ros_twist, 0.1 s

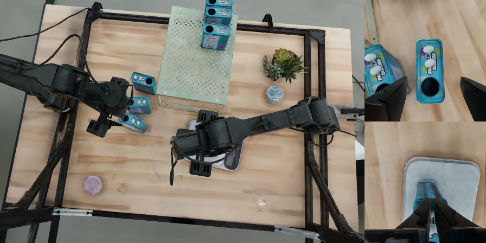R -124 -29 142, 3 16 -99, 100 -8 2, 4. L -50 219 132, -16 -46 -87, -95 30 1, 53. Camera -238 21 1010, 21 1 -98, 8 -100 1

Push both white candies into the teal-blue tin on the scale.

right_twist: {linear: {x: 0.000, y: -0.025, z: -0.010}, angular: {x: -0.04, y: 0.01, z: 0.00}}
right_gripper: {position: 0.002}
left_twist: {linear: {x: 0.000, y: 0.000, z: 0.000}, angular: {x: 0.00, y: 0.00, z: 0.00}}
left_gripper: {position: 0.054}
